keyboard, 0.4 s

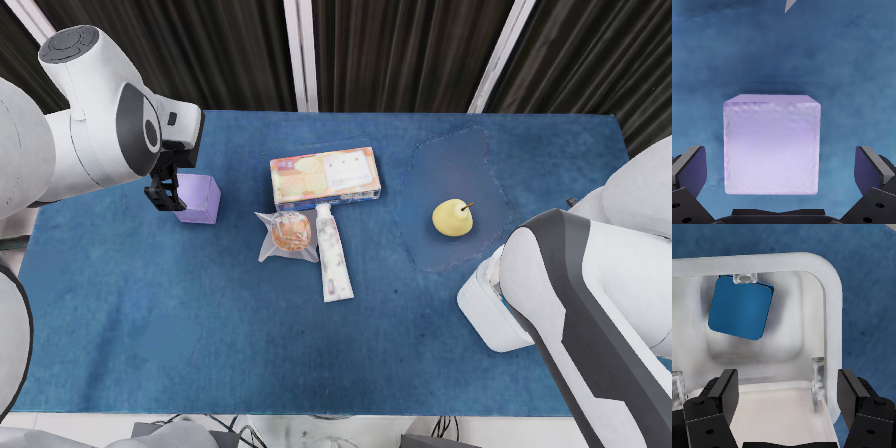R 273 638 167, -6 100 -2, -87 -6 -49, 57. L -262 734 370, 10 99 -2, -6 -2 -100, 85. Camera 853, 0 93 37, 100 0 0

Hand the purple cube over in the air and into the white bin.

L> a8 f2 w1 e1 j4
